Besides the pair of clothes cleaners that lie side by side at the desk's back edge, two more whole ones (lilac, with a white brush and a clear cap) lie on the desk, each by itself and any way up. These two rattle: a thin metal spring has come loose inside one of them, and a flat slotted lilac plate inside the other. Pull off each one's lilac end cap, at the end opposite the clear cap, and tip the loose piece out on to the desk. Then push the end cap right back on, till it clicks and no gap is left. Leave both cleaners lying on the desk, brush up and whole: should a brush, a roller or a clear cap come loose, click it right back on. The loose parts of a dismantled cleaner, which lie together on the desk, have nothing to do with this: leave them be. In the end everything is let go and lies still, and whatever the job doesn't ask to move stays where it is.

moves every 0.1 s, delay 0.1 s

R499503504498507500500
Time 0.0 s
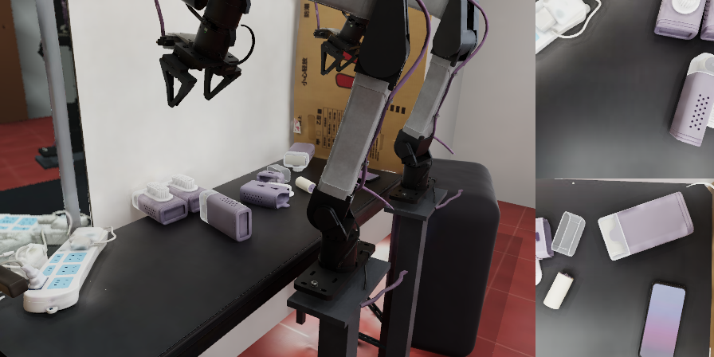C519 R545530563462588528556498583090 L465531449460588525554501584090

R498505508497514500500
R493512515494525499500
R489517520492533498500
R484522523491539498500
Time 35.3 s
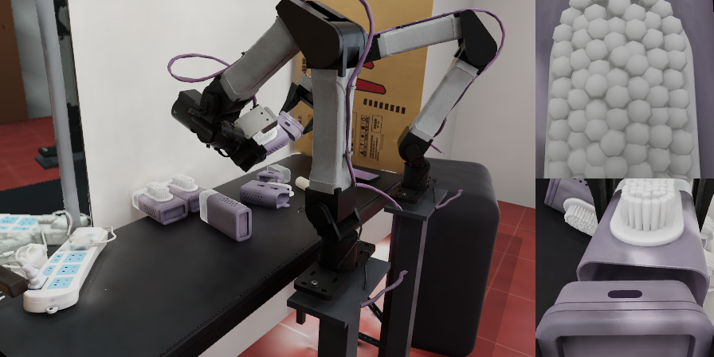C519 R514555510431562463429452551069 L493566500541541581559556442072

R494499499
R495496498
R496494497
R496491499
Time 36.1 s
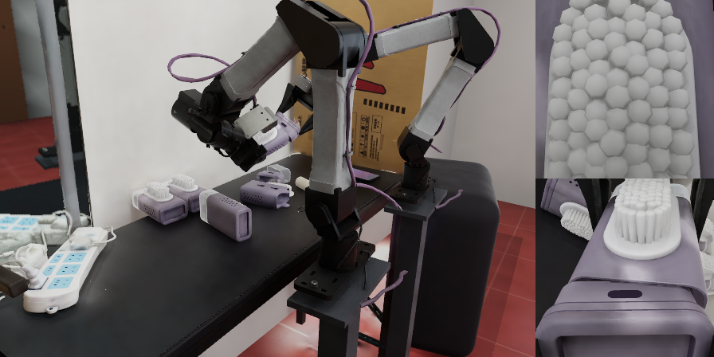C519 R512554509431563463429453552069 L493566500541541581559556442072

R493487505
R494488503
R493489501
R493488499501501503490
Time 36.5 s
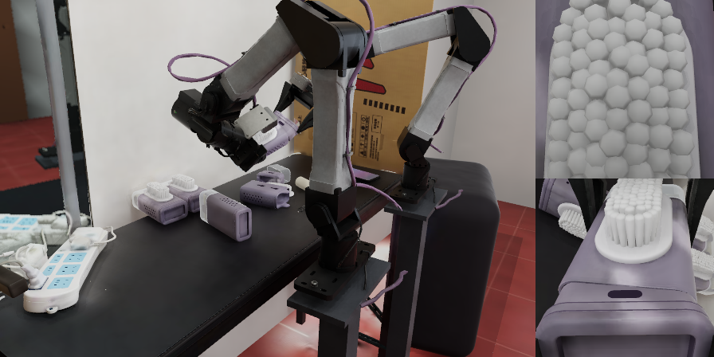C519 R511554509433564463428454552069 L493566500541541581559556442072

R493488497501501503490
R493488496501501504490
R493488494501501504490
R494489495498500508490
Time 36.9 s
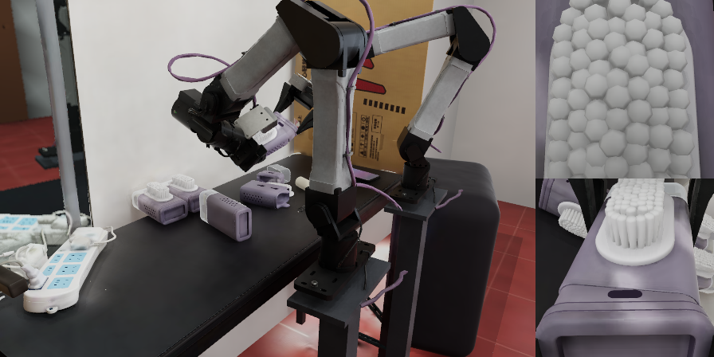C519 R511554509433565464428454553069 L493566500541542581559556442072

R494491496495499513490
R495493496492497517490
R496493496489496519490
R496492495488495519490 L501498501
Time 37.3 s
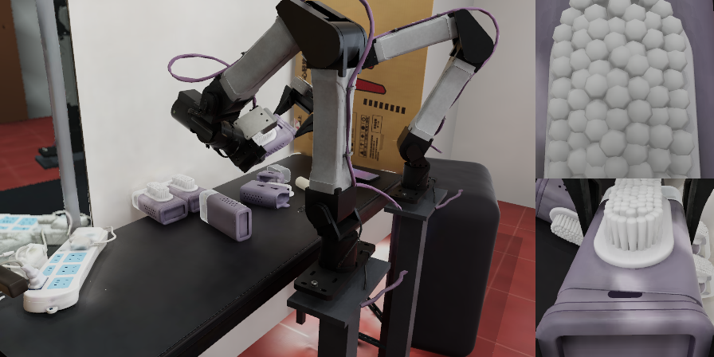C519 R510556508426556462433450555069 L492567500540543581559556442072

R497492496488495519490 L501498501
R496494496490495516490 L501498501
R495495496491495514490 L501497502
R494497496493495510490 L501497502
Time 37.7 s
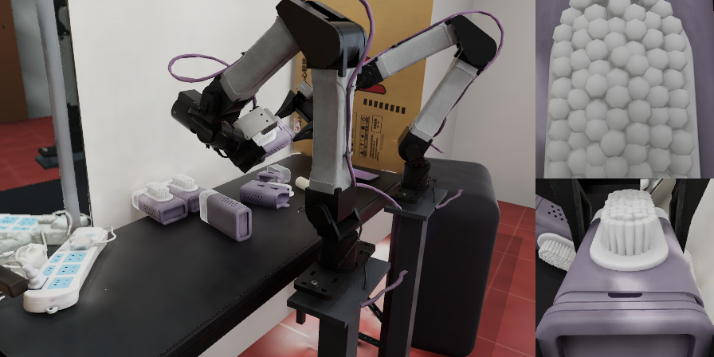C519 R509558508420539455440445558069 L492567500540543581559556442072

R493500496494495508490 L501497502
R493502496495495506490 L501497502
R493504496496496505490 L502497502
R494504497496497503490 L504496501
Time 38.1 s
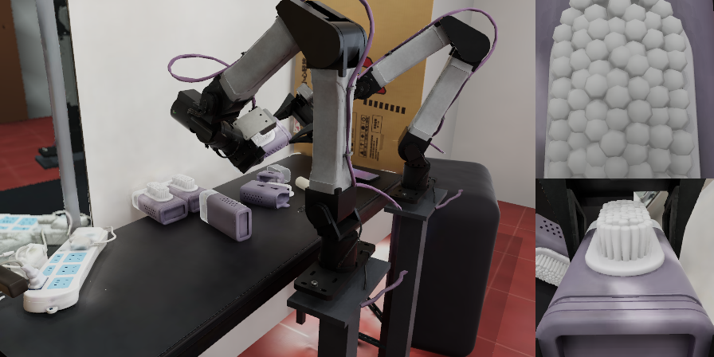C519 R507559508419533451441444558069 L491568500538544581559556442072

R495505497497497502490 L506496502502503498490
R496507497497497502490 L507495502502503497490
R496508498497497502490 L506495502502503498490
R497506498498498501490 L506494502503503497490
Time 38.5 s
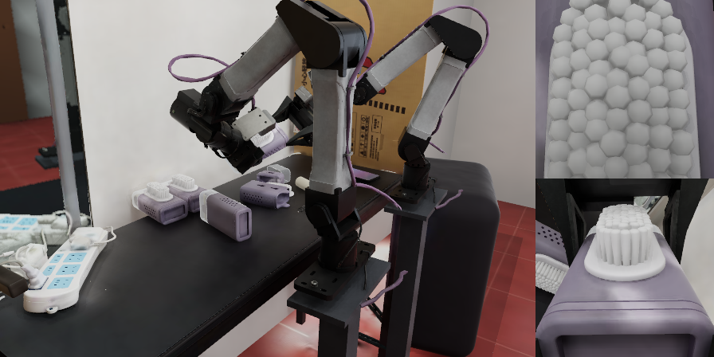C519 R506560507420530448442444559069 L490568500536546581558557442072

R498504498 L507493502503503497490
R499503498 L508492503504503496490
R499503498 L508492503504504496490
R499503498 L508492503504504496490
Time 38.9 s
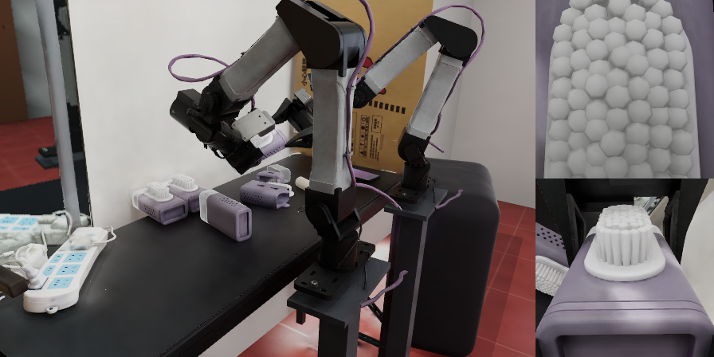C519 R505560508420529448442444558069 L490568500536546581558557442072

R499503498 L508492503504503496490
R500503498 L508492503504503496490
R500503498 L508492503504503496490
R500503498 L508492503504503496490
R500503498 L508492502504503496490
R500503498 L508492502504503496490
R500503498 L508493502504503496490
R500503498 L508493502504503496490
R502505499500500497490 L508493502504503496490
R504506500500502494490 L508493502504503496490
R507503500502503493514 L508493502504503496490
R510500501503505491510 L508493502503503496490
R509497500504504492518 L505494501503502497490
R507492500504503495509 L490505497497497503490
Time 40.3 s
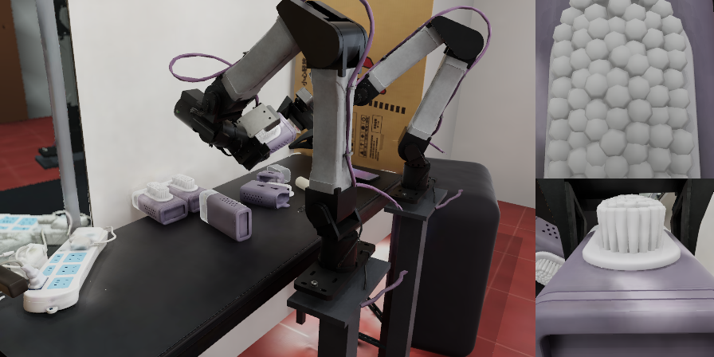C519 R508560507420534451440446559085 L497563501548535581559556441072

R509490501503501497507 L482510496495494507490
R512490502502499498500 L482512496494494507490
R520488508 L484513497493494507490
R527486511 L484513497492493506490
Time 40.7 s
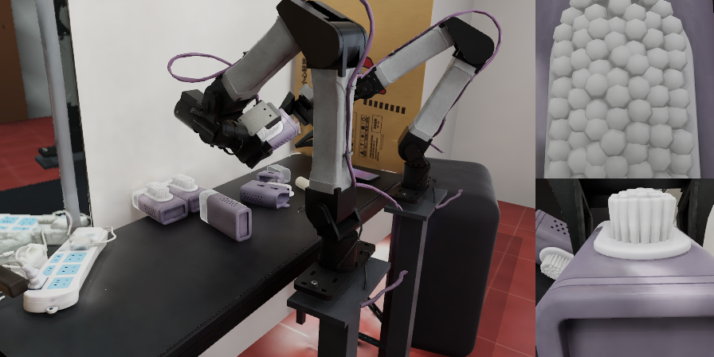C519 R512558509420537452440446559089 L496564501546535581560556442072

R527485513500498500500 L479516490489488503490
R523483511500498501500 L477517483486483498490
R513486506 L470521468482474492490
R507487502501498502500 L467524456478468488490
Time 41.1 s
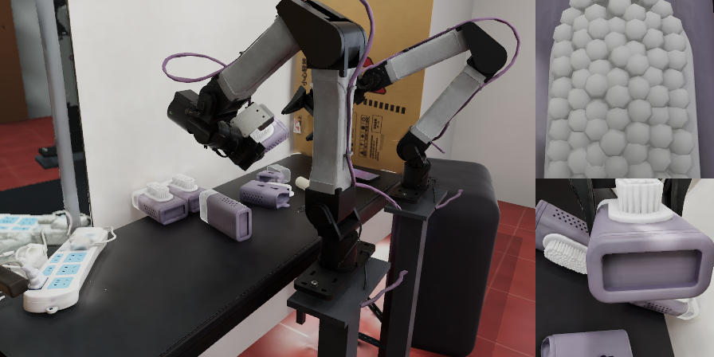C519 R518555513419537454441446560089 L489565497536540584569550447072

R503489499501498502500 L464527448476463485490
R502490499 L463529446475462483490
R501490500 L465531444474461481490
R501490500 L466533443474460480490
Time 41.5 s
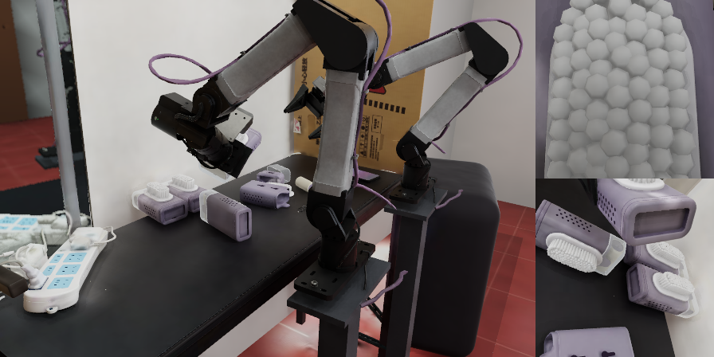C519 R518555513420537453441446560089 L473570479508553584593528474072

R501490500 L466532441474460479490
R500490500 L466531440474460479490
R500491500 L464529440475460481490
R500493500 L460526442476461483490
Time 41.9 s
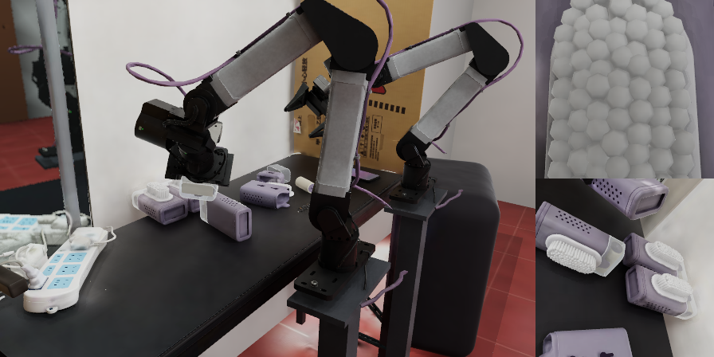C519 R518554513419536453441445559089 L463575465490567574599509505072

R501497500 L462530450479466487490
L465535457482472490490
L475546470486482495490
L480552481490489500490
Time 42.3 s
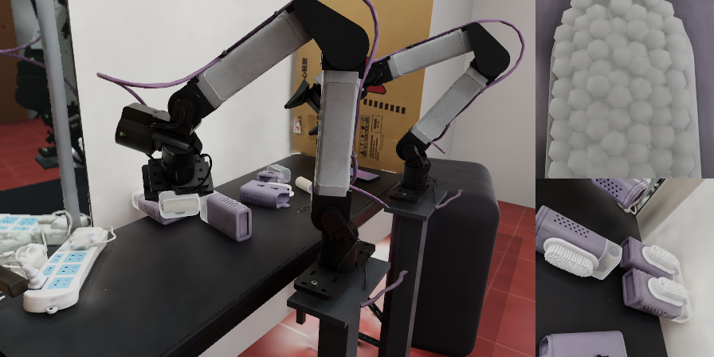C519 R518553513419536453441444559089 L453582453481577560595499532072

L488556488492494502490
L496559491493497501490
L498550491493497501490
L497540492493498501490
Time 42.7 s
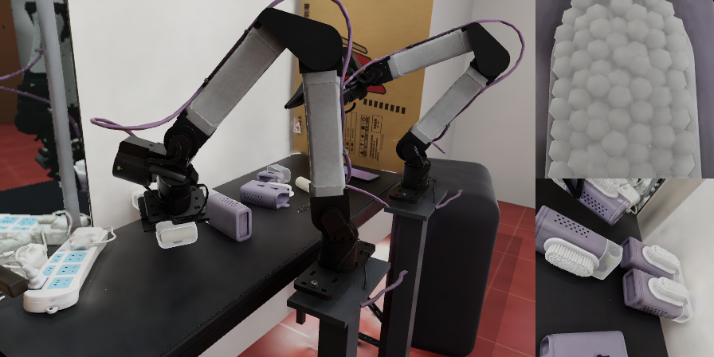C519 R519553513419536453441444559089 L453598452481579559594496535072

L497529492493498502490
L498525492493498501490
L502522491493498500490
L505521491493498499490
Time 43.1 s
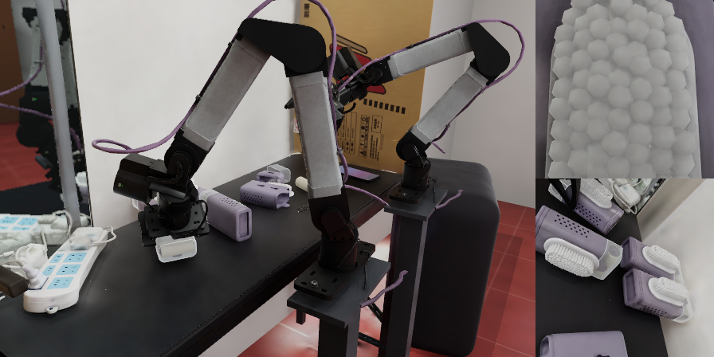C519 R518553513419536453441444559089 L452602452480578559594497535072

L505518491493498499490
L505516492493498499490
L504515492493498499490
L504515492493498498490
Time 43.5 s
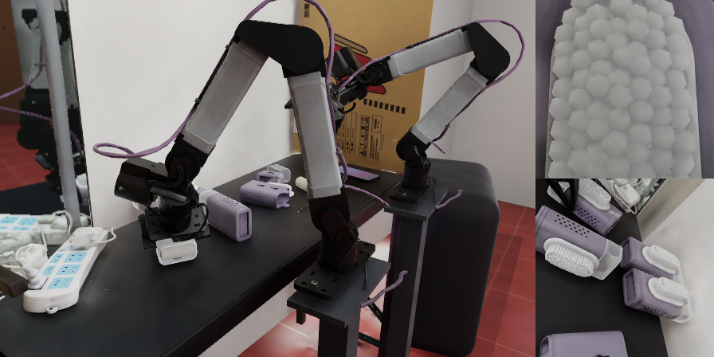C519 R518553513419536453441444559089 L452603452480578559593498535072

L505516492493498498490
L505516492493499498490
L505514493493499498490
L503510494494499499490
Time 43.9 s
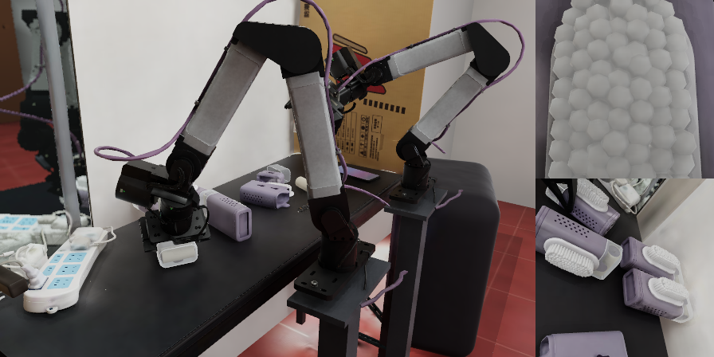C519 R518553513419536453441444559089 L452604451479580557593498536072

L504509494495499498490
L505508495496499498490
L506507496497500497490
L506507497498500497490
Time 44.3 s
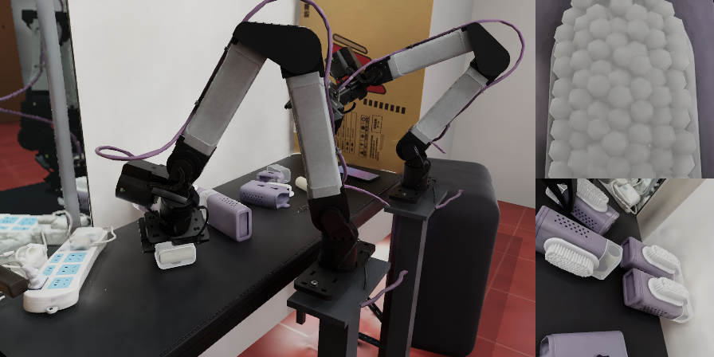C519 R518553513419536453441444559089 L451605450478581555593501536072

L506506497498500497490
L506506498498500497490
L506506498498500497490
L506506497498500497490
L506506497498500497490
L506506497498500497490
L506506498498500497490
L505506498499500497490
L505506498
L505506497
L505506498
L505506499
L505505498
L505505498
L505506498
L505505499
L505505499
L505505498499500498519
L505505498499500498519
L504505498498500498516
L500500500
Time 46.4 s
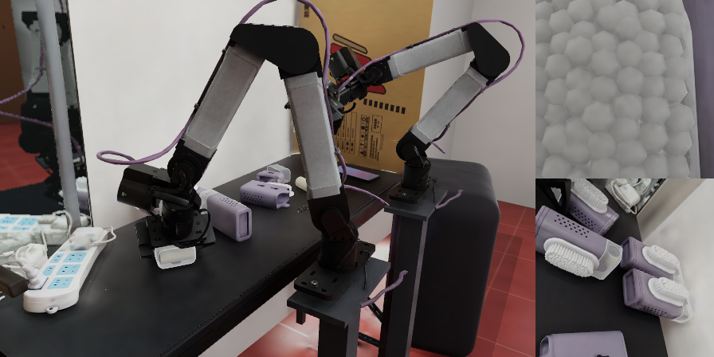C519 R518553513419536453441444559089 L453607449479582553593500536089

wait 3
L502497500500500499500
L505494500500500497500
L506486499500500496500
L507477499500500495500
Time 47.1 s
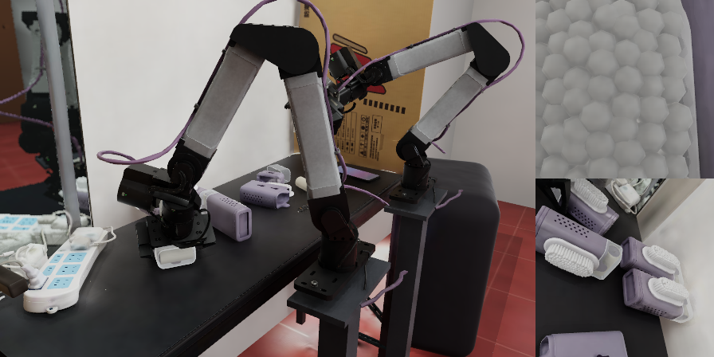C519 R518553513419536453441444559089 L453607449481583553593499536090

L508464499500499495500
L507452500501499496500
L500436502502498499500
L495426504502497501500
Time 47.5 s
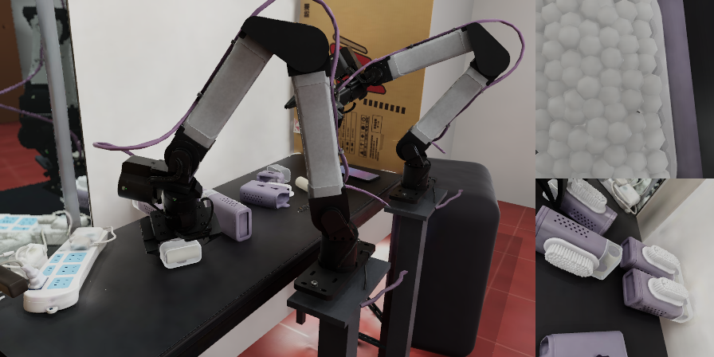C519 R518553513419536453441444559089 L456597448487586549592493538090

L498427511500493499500
L505432519497490497500
L518442532494487494500
L526449539491484492500
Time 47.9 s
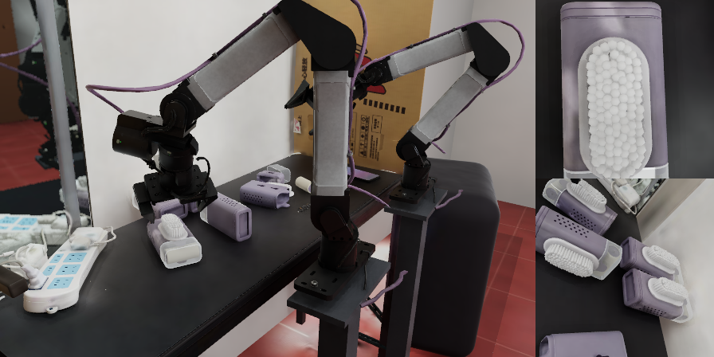C519 R518553513419536453441444559089 L457583452487589543590493543090

L532452540491481494500
L534452538491479496500
L536449533493478501500
L536446532495478505500
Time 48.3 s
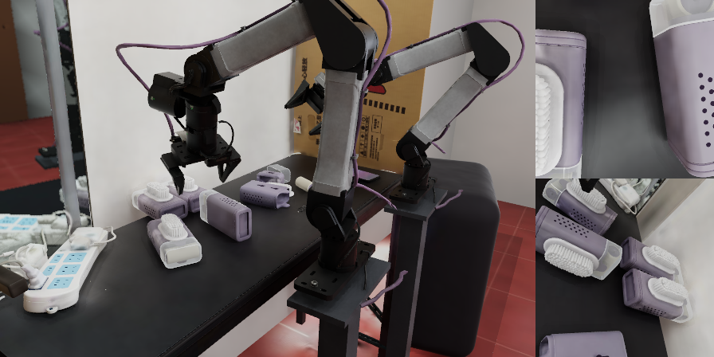C519 R518553513419536453441444559089 L470574466491596528584493553090

L531452527499481507500
L526459524503484509500
L516477515505488507500
L508489511507493507500
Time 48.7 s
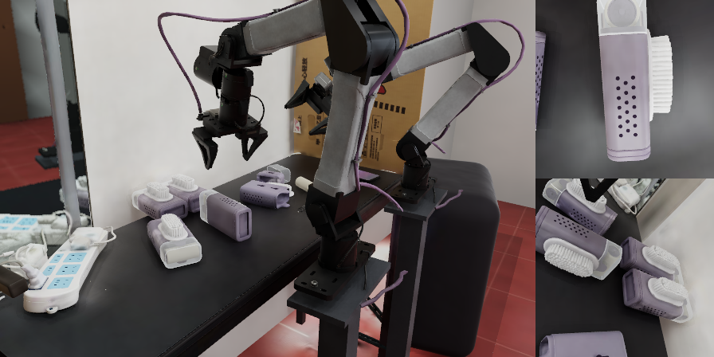C519 R518553513419536453441444559089 L481567474483597520578500563090

L504496505507496505500
L502498504507498504500
L499489508508499505500
L497483511510500506500
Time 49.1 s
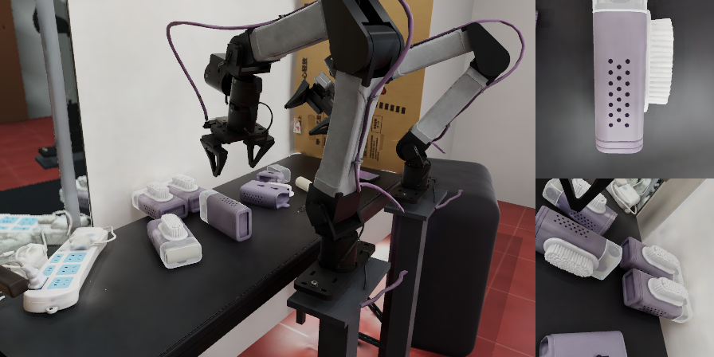C519 R518553513419536453441444559089 L483572472484597517576501565090

L496480512510500506500
L496480511510500506500
L497481511509500505500
L497481511509500505500
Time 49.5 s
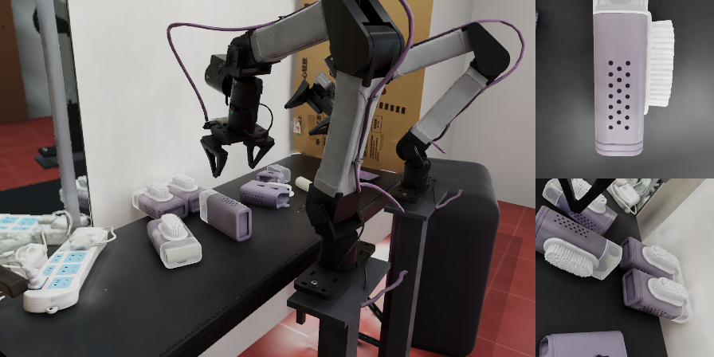C519 R518553513419536453441444559089 L482571472482597519576501565090

L498483510508500504500
L498488508506500503500
L498493506504501501500
L499495505
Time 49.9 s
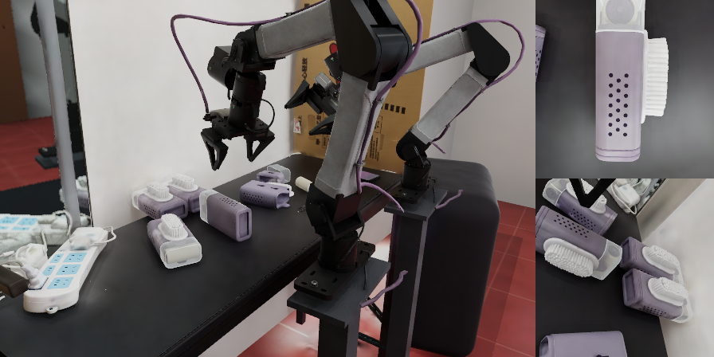C519 R518553513419536453441444559089 L482568474479595523576501565090

L499496504
L499497502
hold
hold
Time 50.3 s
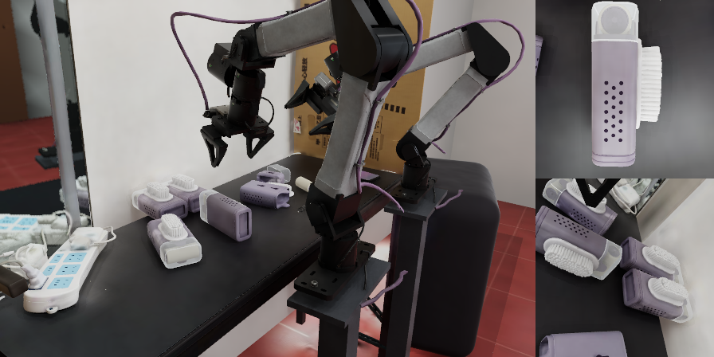C519 R518553513419536453441444559089 L482567475479594525576499565090

hold
hold
L498506503501500502500
L495510506502501503500
L495527507503501503500
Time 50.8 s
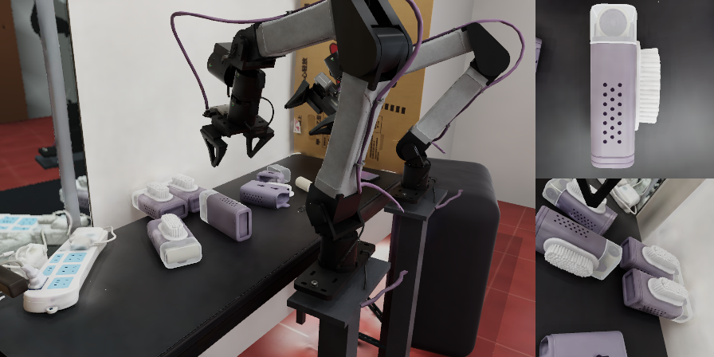C519 R518553513419536453441444559089 L481567476478593528576499565090

L496544505
L499554502500501500500
L499553502
L499545503
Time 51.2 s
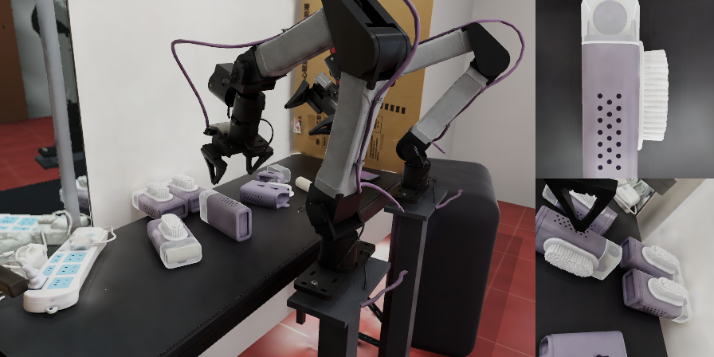C519 R518553513419536453441444559089 L481582475479594527577499564090

L499539502501501501500
L498534503
L499533503
L501532500
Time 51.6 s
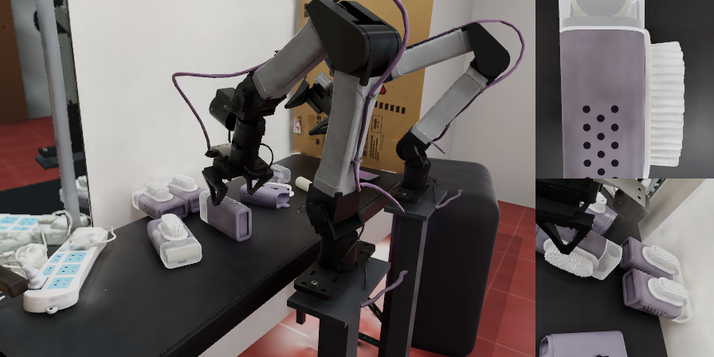C519 R518553513419536453441444559089 L481592476478594528577499564090

L503531498499501499500
L503524497
L503518496
L503513495
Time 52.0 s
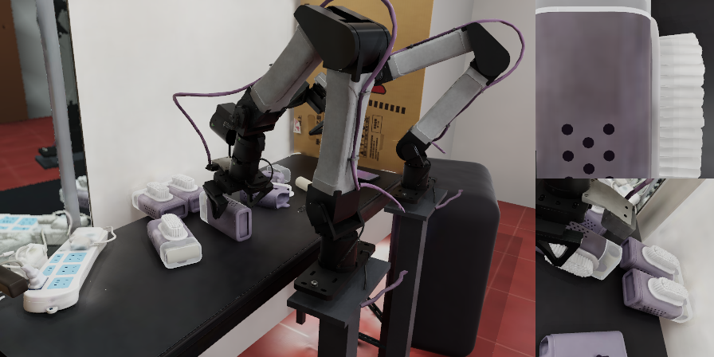C519 R518553513419536453441444559089 L481597476478593528578499563090

L504511495
L505510495
L506510494497500498500
L506510494497499498500
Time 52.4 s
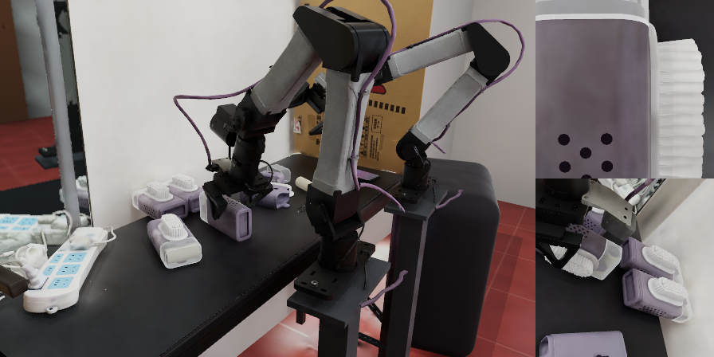C519 R518553513419536453441444559089 L481597476478593529578499563090

L506510493497499498500
L505509493497499498500
L503506496
L500503498
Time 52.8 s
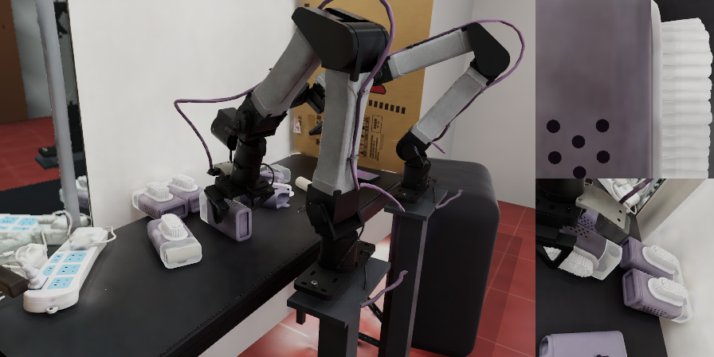C519 R518553513419536453441444559089 L482599475479594527578499563090

hold
hold
hold
hold
L500500500500500500460
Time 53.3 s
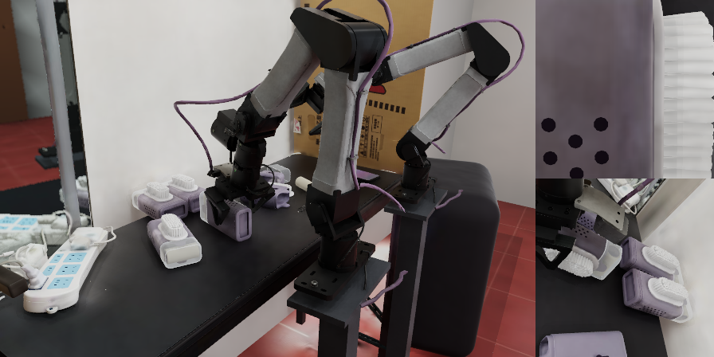C519 R518553513419536453441444559089 L482600475480594527578499563090

L500500500500500500460
L500500500500500500468
L500499500500500500476
L500500500500500500476
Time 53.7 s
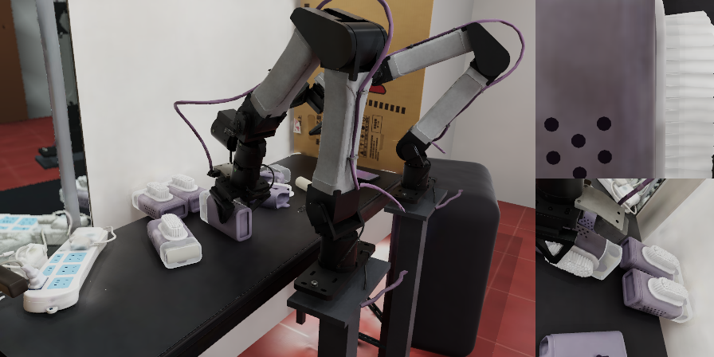C519 R518553513419536453441444559089 L482600475480594527578499563065

L500500500500500500476
L504495496498500499490
L507489492496500497490
L509472491496500496490
R499499500501499501500 L509454492496501496490
R499500499504497505500 L509442498499505497490
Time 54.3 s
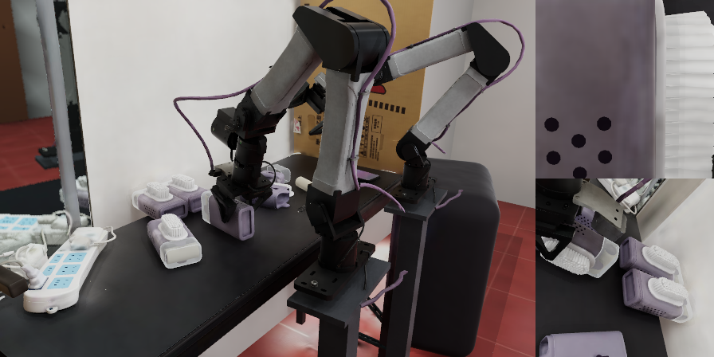C519 R518553513419535453441444558089 L484593473483596523577499563065

R499500498508495508500 L509437504502509498490
R501505495515490515500 L519451506503518494490
R504511491520486519500 L530465507503526490490
R508519487524483523500 L541478507504532487490
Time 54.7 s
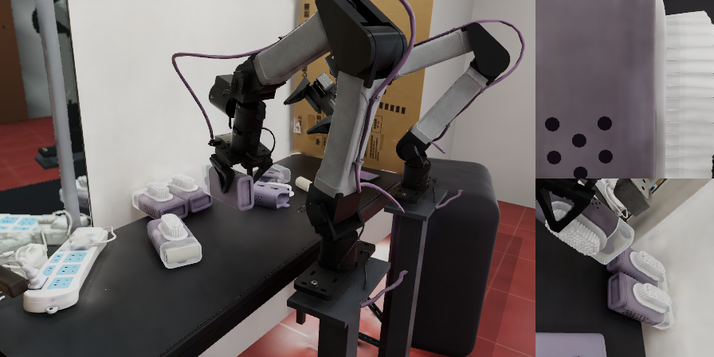C519 R518553513418532452445431547089 L486580475487596526583496555065

R510520485527481526500 L546481508506536485490
R511519485528481527500 L546480509509536485490
R512517485529481528500 L545478510512535485490
R508516485525485525500 L538478510512530487490
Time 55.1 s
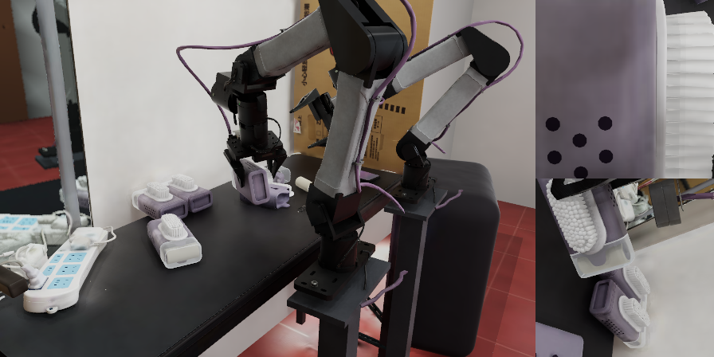C519 R521560509419526447461409514089 L498577476512595530595481524065

R504516484521488521500 L534480509511526489490
R497515482513491514500 L524482509509518492490
R491513481507494508500 L516485508508512494490
R491512484503496503500 L510487507506507496490
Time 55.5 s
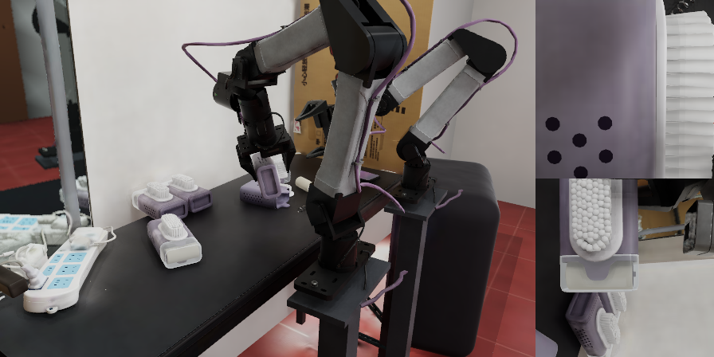C519 R520564505421524443472404499089 L503575477521592532596475509065

R495512487500498499500 L507488506505505497490
R499509492 L506489506505504497490
R501508494 L505489507505503497490
R503509496498500497500 L504490506504503498490
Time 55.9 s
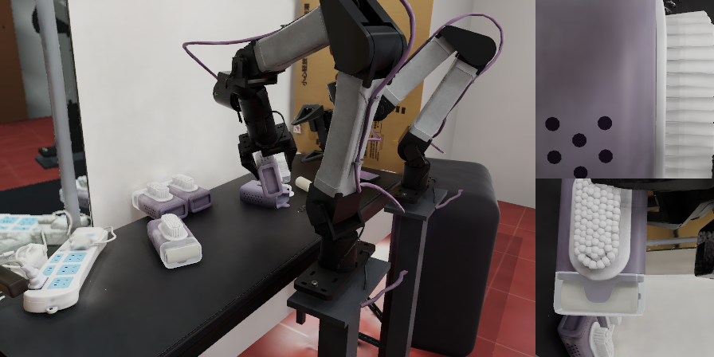C519 R518564502422523442475403496089 L504573478524591534596473505065

R504510496498500497500 L503494503503502498490
R504510496498500496500 L503497501
R504510496498500496500
R503508497498500496500
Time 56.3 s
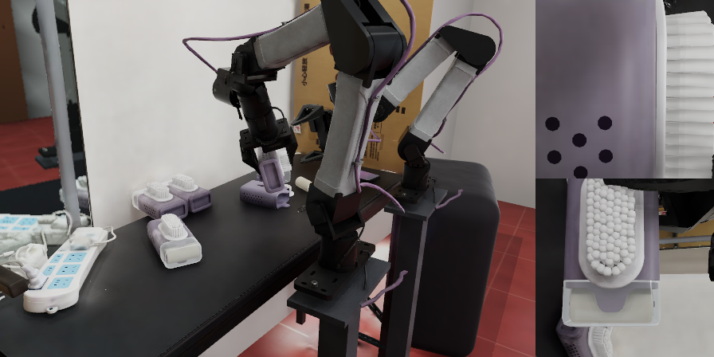C519 R518566502422523442474404497089 L505572478526590535596471503065

R502506499499500497500
R502503499
R501502499
R501502499
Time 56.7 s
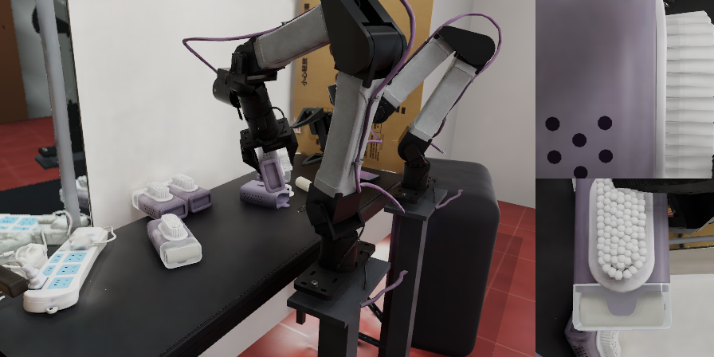C519 R518566502422524442472404497089 L505572478526590535596471503065

hold
hold
hold
hold
